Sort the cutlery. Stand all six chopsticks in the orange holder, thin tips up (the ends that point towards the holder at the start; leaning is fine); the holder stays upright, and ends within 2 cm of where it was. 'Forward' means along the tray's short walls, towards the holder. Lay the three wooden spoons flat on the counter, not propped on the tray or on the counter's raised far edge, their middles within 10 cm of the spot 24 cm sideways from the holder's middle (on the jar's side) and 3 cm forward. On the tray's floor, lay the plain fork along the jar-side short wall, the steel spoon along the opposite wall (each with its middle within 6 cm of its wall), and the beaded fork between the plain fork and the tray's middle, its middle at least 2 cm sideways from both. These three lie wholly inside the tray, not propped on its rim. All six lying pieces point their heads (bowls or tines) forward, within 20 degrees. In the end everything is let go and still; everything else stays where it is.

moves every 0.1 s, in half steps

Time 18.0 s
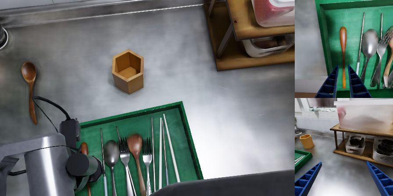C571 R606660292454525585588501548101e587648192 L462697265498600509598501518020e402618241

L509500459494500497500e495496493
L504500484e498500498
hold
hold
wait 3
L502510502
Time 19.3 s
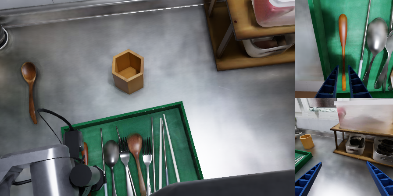C571 R606660292454525585588501548101e587648192 L463703261498600507598500519020e402620238

L500530498
L500524498
L502514496
L504510498
L502506500498502500480
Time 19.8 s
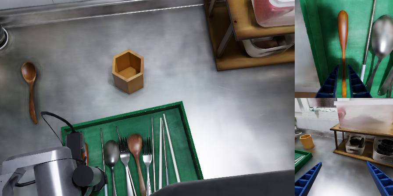C571 R606660292454525585588501548101e587648192 L463709261499600507598500518013e403623238

L502502500498502500480
L502502500500500500493
L502500500500500500495
L502500500500500500495
L502500500500500500495
L500490502
L500478502
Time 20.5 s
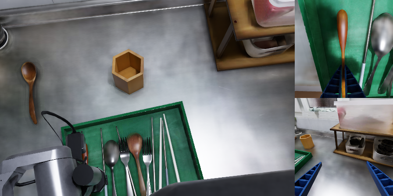C571 R606660292454525585588501548101e587648192 L463707261499600506598500518006e403622238

L499470506
L499468508
L499468508
L499478508
L499480506
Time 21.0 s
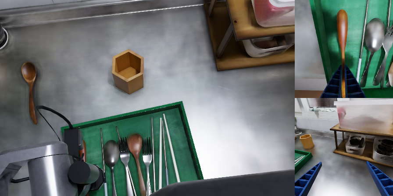C571 R606660292454525585588501548101e587648192 L463701262499600506598500518006e402619239

L499474506
L499470508
L499470508
L499470506
L499478506
